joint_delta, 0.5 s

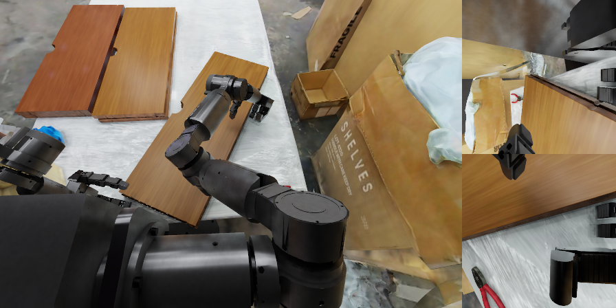R joints -51 124 142 -72 117 -40 -164, 536 -396 83, -33 50 -80, -18 80 57, 123, tips -61 -28 152, -100 -166 147, -77 -189 143, -6 -90 62. L joints -52 124 -161 106 -137 -45 -8, 185 39 111, 7 -98 -21, -41 16 -90, 123, tips -61 50 146, -92 187 128, -71 215 121, -11 105 32. Camera 27 -297 758, 44 -4 -90, -4 -100 2

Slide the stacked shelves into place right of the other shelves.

R478483450487533466503501t500499500i500501500m500499500 L513497515475491486530502t500500500i500500500m500500500r500500500
